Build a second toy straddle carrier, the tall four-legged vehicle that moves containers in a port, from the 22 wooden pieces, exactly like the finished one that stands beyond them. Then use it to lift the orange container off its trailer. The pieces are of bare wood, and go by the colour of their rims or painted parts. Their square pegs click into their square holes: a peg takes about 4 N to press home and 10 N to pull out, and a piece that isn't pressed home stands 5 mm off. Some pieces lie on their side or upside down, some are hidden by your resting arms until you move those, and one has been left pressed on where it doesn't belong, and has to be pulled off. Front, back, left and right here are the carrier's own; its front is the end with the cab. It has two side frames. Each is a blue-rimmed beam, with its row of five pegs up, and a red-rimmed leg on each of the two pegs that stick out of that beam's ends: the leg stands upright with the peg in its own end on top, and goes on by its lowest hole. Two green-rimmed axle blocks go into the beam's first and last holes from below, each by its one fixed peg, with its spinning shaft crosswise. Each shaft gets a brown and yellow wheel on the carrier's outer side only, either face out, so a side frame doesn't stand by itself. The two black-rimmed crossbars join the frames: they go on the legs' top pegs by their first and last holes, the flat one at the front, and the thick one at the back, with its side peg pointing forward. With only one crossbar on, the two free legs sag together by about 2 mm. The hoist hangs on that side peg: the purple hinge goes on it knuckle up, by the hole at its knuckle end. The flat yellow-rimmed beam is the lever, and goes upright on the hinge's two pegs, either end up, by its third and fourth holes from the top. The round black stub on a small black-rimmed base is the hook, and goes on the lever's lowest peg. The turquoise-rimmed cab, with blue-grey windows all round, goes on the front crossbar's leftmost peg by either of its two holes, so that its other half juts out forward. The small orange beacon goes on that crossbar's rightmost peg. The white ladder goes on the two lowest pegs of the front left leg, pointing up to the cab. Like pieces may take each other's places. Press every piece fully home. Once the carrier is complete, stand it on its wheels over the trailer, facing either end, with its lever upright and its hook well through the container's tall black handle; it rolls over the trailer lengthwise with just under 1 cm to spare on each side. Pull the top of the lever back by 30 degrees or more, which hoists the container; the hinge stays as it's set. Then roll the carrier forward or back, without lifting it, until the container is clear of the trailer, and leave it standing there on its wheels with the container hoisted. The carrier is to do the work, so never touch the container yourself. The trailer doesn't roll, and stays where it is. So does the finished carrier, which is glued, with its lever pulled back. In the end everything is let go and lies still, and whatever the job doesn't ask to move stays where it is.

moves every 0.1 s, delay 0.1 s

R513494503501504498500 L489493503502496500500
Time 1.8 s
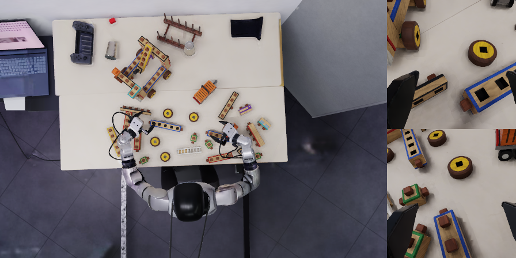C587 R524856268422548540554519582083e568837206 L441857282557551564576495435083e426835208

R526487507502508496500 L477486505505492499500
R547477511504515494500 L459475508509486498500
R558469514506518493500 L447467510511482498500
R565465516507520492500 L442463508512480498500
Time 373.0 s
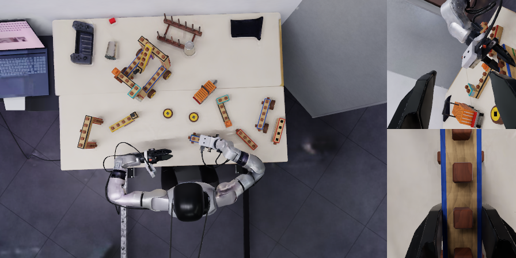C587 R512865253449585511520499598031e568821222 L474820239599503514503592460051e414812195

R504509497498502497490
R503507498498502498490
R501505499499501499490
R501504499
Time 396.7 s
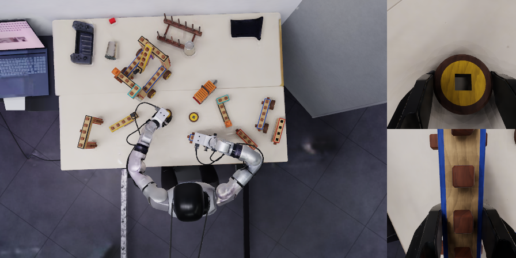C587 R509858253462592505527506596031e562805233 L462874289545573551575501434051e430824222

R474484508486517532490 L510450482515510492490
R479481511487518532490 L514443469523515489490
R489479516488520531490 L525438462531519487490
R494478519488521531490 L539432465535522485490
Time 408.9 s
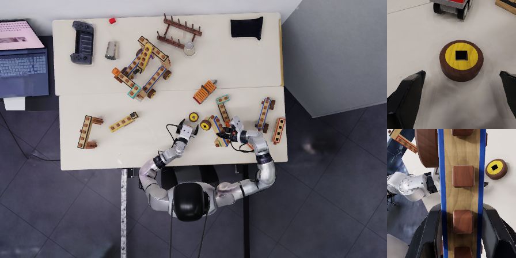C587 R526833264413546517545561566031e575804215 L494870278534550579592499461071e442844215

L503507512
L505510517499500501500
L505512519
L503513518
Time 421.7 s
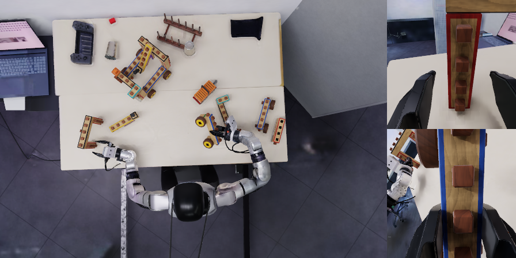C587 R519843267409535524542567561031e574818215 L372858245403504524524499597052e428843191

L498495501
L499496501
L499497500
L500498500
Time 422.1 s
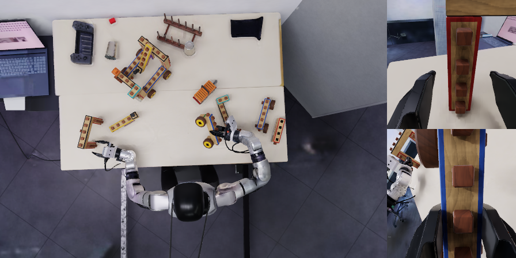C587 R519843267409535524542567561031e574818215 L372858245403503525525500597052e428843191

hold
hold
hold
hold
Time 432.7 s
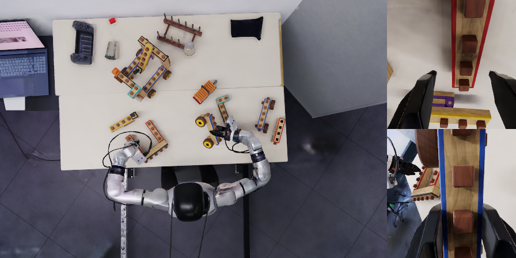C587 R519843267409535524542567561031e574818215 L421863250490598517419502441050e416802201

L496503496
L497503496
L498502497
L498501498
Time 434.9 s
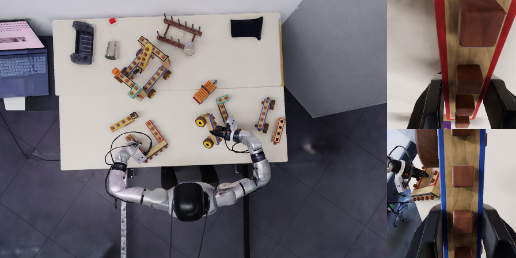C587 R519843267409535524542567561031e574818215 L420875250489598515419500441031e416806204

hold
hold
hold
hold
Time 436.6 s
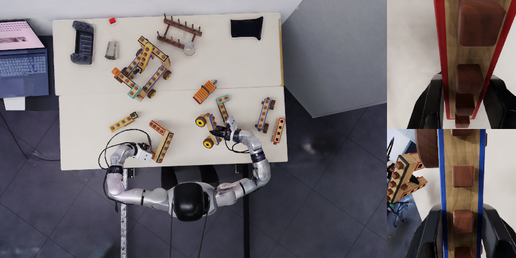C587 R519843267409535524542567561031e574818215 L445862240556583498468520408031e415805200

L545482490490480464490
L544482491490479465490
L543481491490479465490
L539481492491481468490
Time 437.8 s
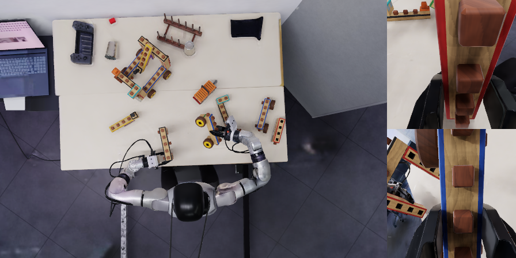C587 R519843267409535524542567561031e574818215 L470856234593529520521499402031e414810197

L503494498
L502495499
L501497499
hold
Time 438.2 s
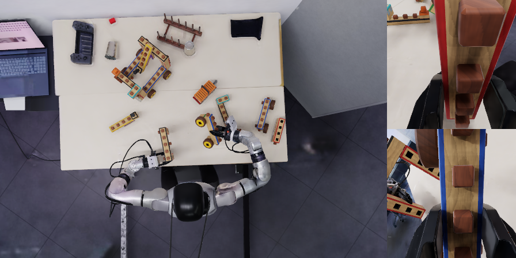C587 R519843267409535524542567561031e574818215 L471854234594527520521500402032e414810197

hold
hold
hold
R490502492501494496490
R480504484501487491490
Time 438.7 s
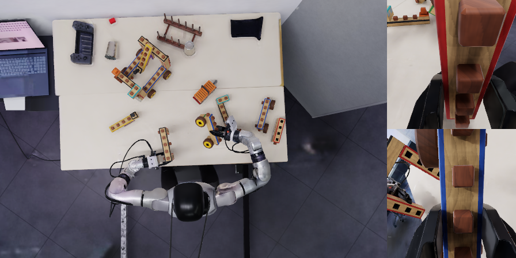C587 R517843266409536521541565563031e573817217 L471854234594527520521500402032e414810197

R468511471503477484490
R463518464503471479490
R467524462505469475490
R474528464507469474490
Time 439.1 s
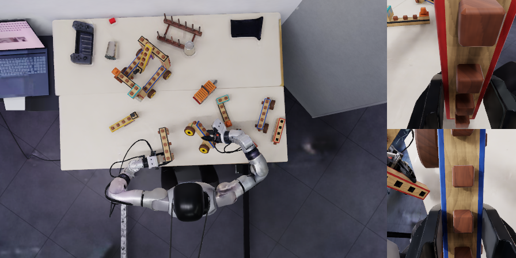C587 R505845257415553497531554578031e569816223 L471854234594527520521500402032e414810197

R484531469511471473490
R490531474514471474490
R496530483517472474490
R498529488519473475490
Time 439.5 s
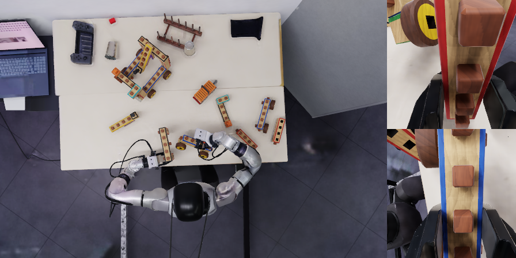C587 R499853247439577481512533594031e561814232 L471854234594527520521500402032e414810197

R501529496522474476490
R503529501524475478490
R500524504521480482490
R497520504517485486490
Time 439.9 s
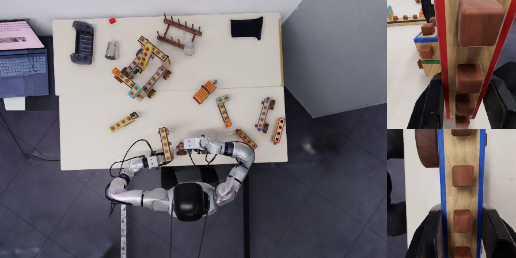C587 R498862245467594489485506599031e552812239 L471854234594527520521500402032e414810197

R494512503511492492490
R493506504506497496490
R495502503503500499490
R497501504
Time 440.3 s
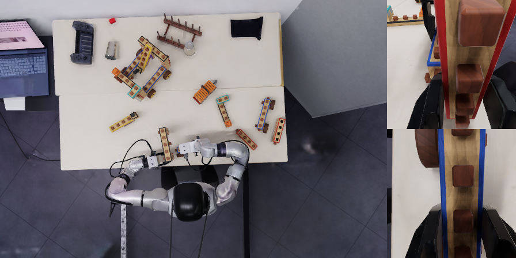C587 R496864245472596492480502598031e548812241 L471854234594527520521500402032e414810197

R499501504
R499500503
R499500503
R499501502
R499501502
R499500502
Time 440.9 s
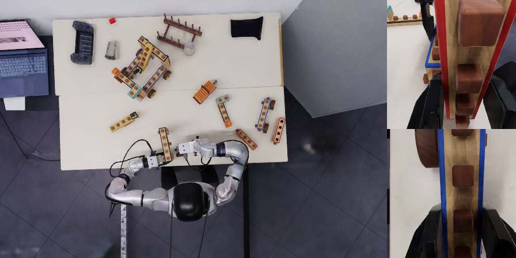C587 R496864246472596494480501598031e547813241 L471854234594527520521500402032e414810197

R500500501
hold
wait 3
R501500496
R502500492
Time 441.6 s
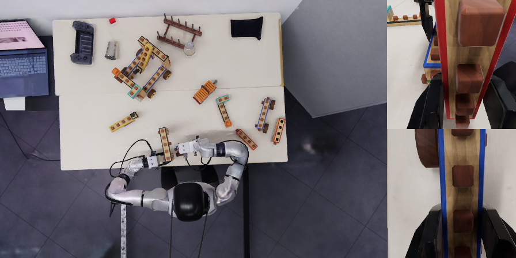C587 R495864246472596495481500598031e547813241 L471854234594527520521500402032e414810197

R503500485500499500490
R504500479
R502500480
R500500483e497499501
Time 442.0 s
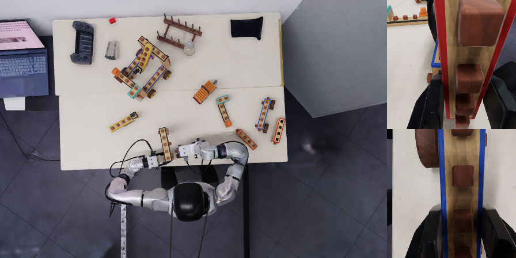C587 R496864241471596496480499598031e547815240 L471854234594527520521500402032e414810197

R498500490e496493503
R498501491
R500502493
R500501496
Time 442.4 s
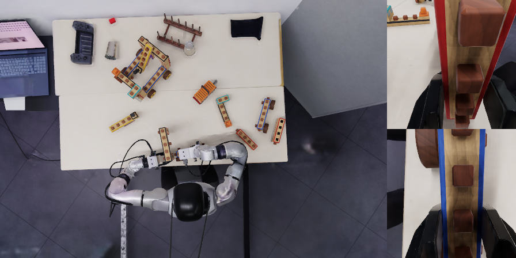C587 R495864239471596496480498598031e546815241 L471854234594527520521500402032e414810197

R501501498
R501501498
R501501498
R501500497
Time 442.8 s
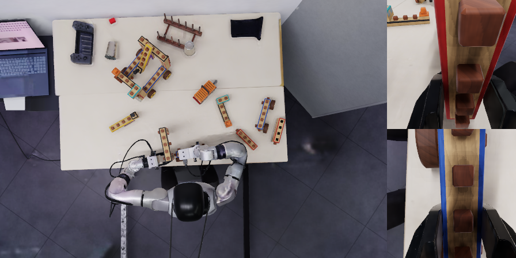C587 R495864239472596495480499598031e546815241 L471854234594527520521500402032e414810197

R500500498
hold
hold
hold
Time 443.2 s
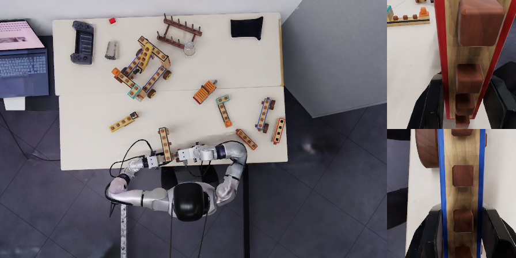C587 R495864238472596495480499598031e546815241 L471854234594527520521500402032e414810197

hold
R500499500500499500490
hold
R498500500
R498501500e499490502
R498500500e498488503
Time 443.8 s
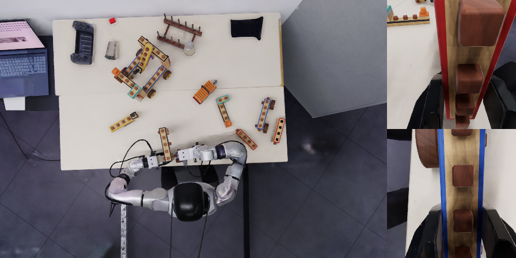C587 R495864238472596495478498598031e546814241 L471854234594527520521500402032e414810197

R498500499
R499502497
hold
R498500500
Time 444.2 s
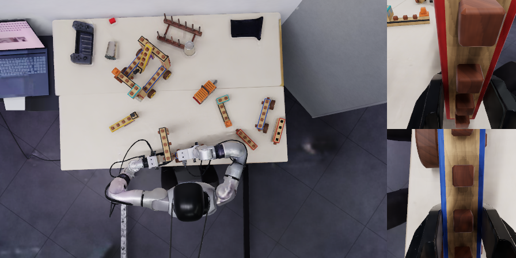C587 R494864238472596495479499598031e545811242 L471854234594527520521500402032e414810197

R497500499e497490502
R496500499e496489502
R496501498
R498502499
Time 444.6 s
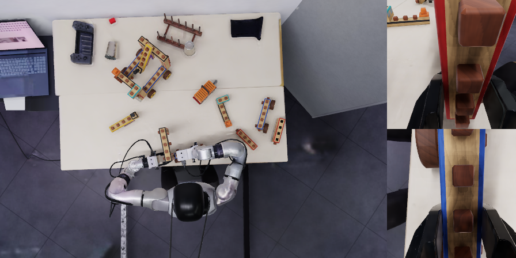C587 R493864238472596495478499598031e544809242 L471854233594527520520500402032e414810197

hold
hold
hold
hold
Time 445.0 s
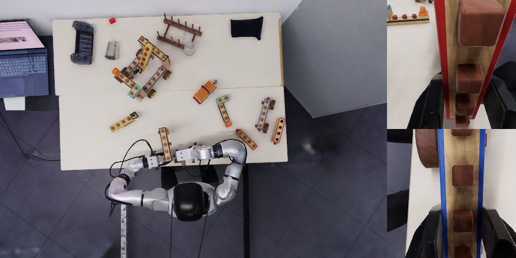C587 R493864238472596495478499598031e543809242 L470855233594527520521500402032e414809197

R495499499500500501490 L503498500
R491498498500499502490 L505496500501500498490
R490497497 L507495500
R488496496499499504490 L508494499502502497490
R490497497499499504490 L508494499502503497490
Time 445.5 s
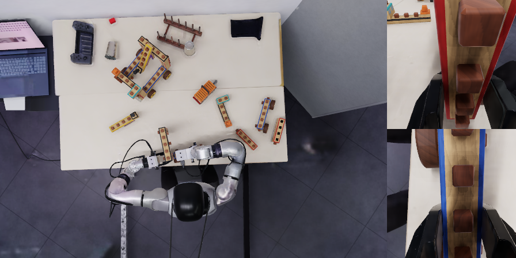C587 R492864238473596495479499598031e543809243 L470855234594528521522499402032e414809196

R490497497500499504490 L507494499502503497490
R490497497500499504490 L507494499502503497490
R490497497500499504490e498496501 L507494499502502497490
R494498498500499503490e500495500 L504496499501502498490
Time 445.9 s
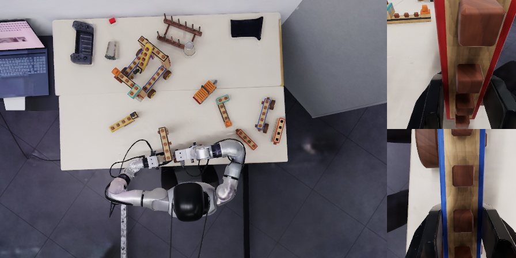C587 R492864238473596495479499598031e543809243 L470855234594528521522499402032e414809197

R497499499500499502490 L502497499
R501500500 L501498499500501499490
R505500501500500501490 L500499500
R504500500
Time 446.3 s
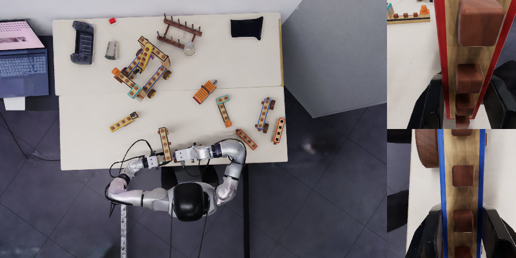C587 R493864238472596495479499598031e543808243 L470854234594527520521500402032e414809197

R502500500
hold
hold
hold
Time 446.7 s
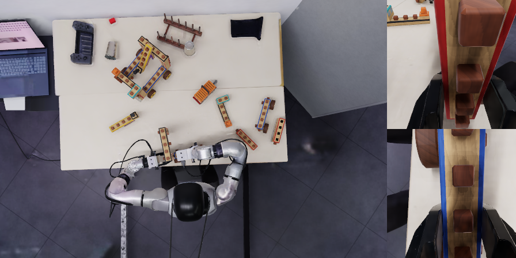C587 R493864238472596495479499598031e544808242 L470854234594527520521500402032e414810197

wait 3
R494499498500499501490 L504498500501501499490
R487497496499498503490 L507495499501501498490
R484496495499498504490 L508494499502502497490
R481495495499498505490 L510492499502502496490
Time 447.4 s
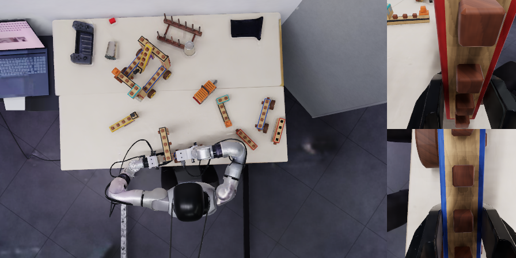C587 R492864238473596495479499598031e543808243 L471855234594527520521499402032e414810197

R484495495499498505490 L509492499502503496490
R485495496500498506490 L508492499502503496490
R486495496500498506490 L508492499502502496490
R486495496500498506490 L507492500502502496490
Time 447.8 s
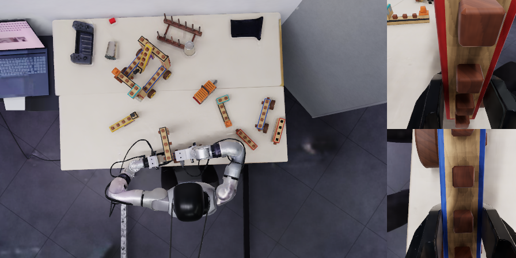C587 R492864237474596494478500598031e542808243 L471855234594527520521499402032e414810197

R491497498500499504490 L504494500502501498490
R495498500500500502490 L500497500501500499490
R500499501 L499498500
R504500501500500501490 L499499500501500500490
R504499501
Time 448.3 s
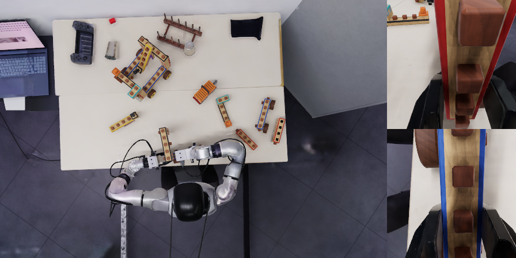C587 R492864238472596494478500598031e543808243 L471854233595526520520500402032e414810197

R503500501
R502501500
R502501500 L498501500
R502501500
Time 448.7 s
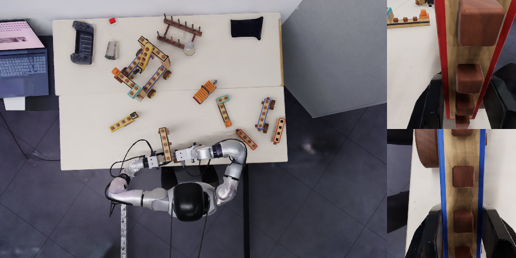C587 R492864238471595494478499598031e544808242 L471854233595526520520500402032e414810197

R502501500
R502501500
R502501500
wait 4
R502502500501501500490 L500503499501500501490
R502503499503501500490 L500504498502500501490
R502502499 L500503498
R502502500
R502502500
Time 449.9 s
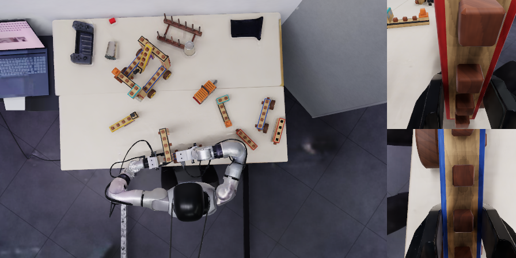C587 R492864237470595497478496598031e544808242 L471854233594527520520502402032e414810197

R502502500
R502502500
R502502500
R501502500
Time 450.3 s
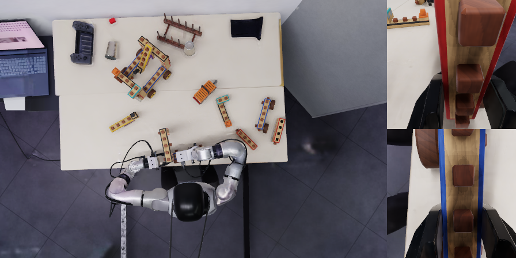C587 R492864237470595497478496598031e544808242 L471854233594526520520502402032e414810197

R501502500
R502502500
R502502500
R501502500
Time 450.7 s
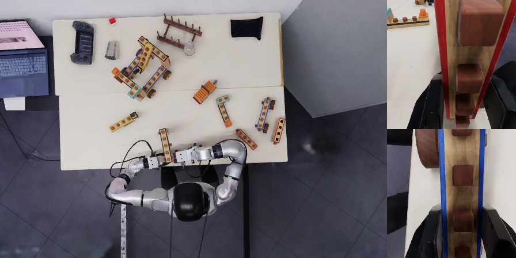C587 R492864237471596497478496598032e544809242 L471855233594526520520502402032e414810197

R501502500
R501502500
R501502500500500500521
R501502500499500500521
R500501499499500500518
R493497500
R495497500
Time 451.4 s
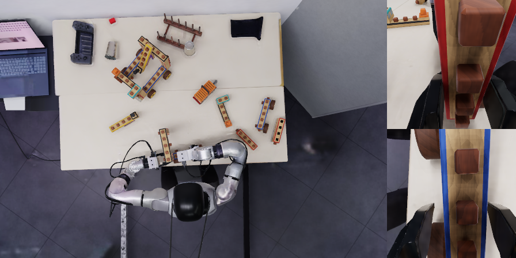C587 R494866237473596497479497598052e544809242 L471855233594526520521502402032e414810197

R496498499
R497498500
R500491500
R503484501
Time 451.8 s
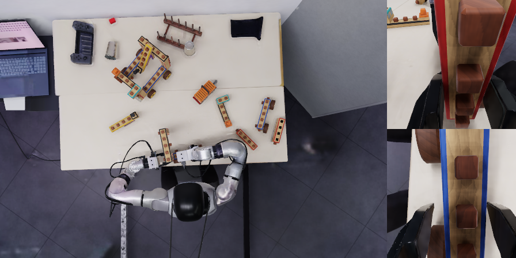C587 R493864238471596497479496598052e545807242 L471855233594526520521502402032e414810197

R509474500
R513467498499501499500
R522456499498505497500
R531449498496509495500
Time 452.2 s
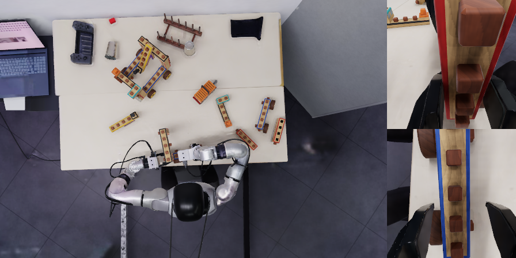C587 R498850240473596500483495598052e549796239 L471855233594526520521502402032e414810197

R537446498495512493500e523452476
R539446497494513492500e520456472
R545455499492516491500
R552463501491519490500
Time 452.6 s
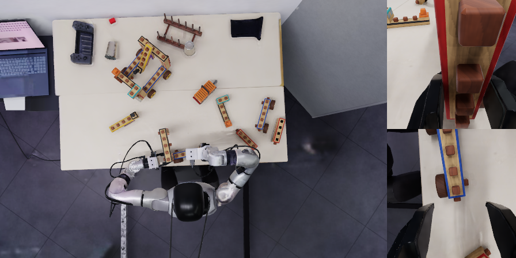C587 R513831239482598497498502600052e557783230 L471855233594526520521502402032e414810197

R559473508495523488500
R564481511496524487500
R568500510494525485500
R570512509492524485500
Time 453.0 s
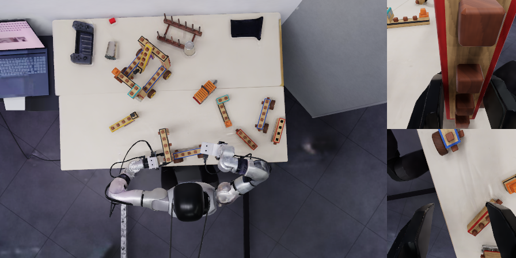C587 R531823243492600499523503597052e564779221 L471855233594526520521502402032e414810197

R568528507491524485500
R566535508493523486500
R559544506494521487500
R553547507497518488500e505513504
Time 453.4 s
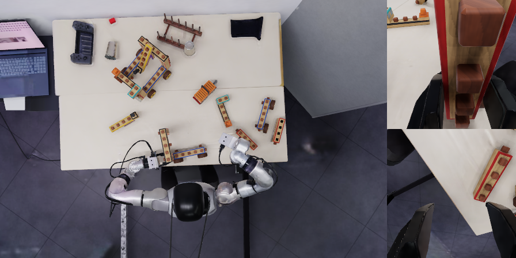C587 R556837245508599489551505586052e569784217 L471855233594526520521502402032e414810197

R545553506497515490500e503515509
R539557504497515492500
R533555503497513493500
R527546508501511495500
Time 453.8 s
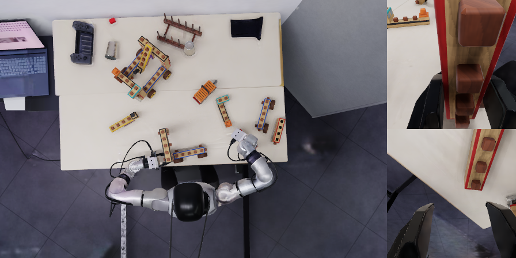C587 R569857246516597482564503576052e569790220 L471855233594526520521502402032e414810197

R520533507501508496500
R517524505501506497500
R510512503501504498500
R506505501
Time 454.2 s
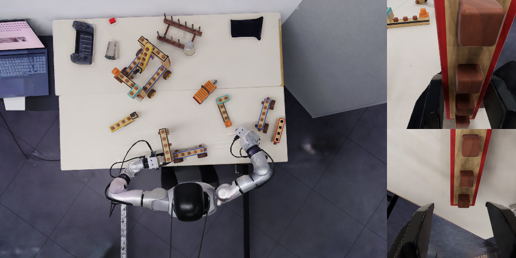C587 R573864248518597482569501573052e569794223 L471855233594526520521502402032e414810197

R503501499
R503501498
R503501498
R503501498
R503501498
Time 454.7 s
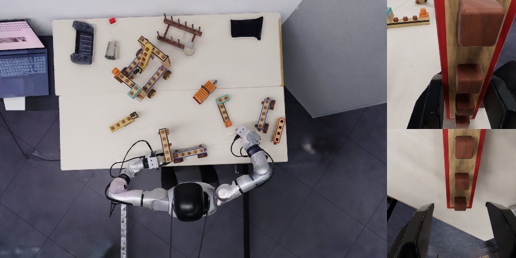C587 R573864248518597483569500572052e569794224 L471855233594526520521502402032e414810197

R502501498
R502501498
R501501498
hold
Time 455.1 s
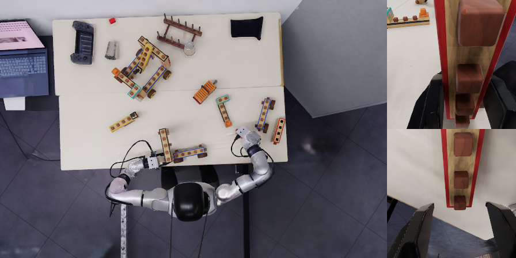C587 R574865248518597482569500572052e569795224 L471855233594526520521502402032e414810197

hold
hold
R501503499
R502506499
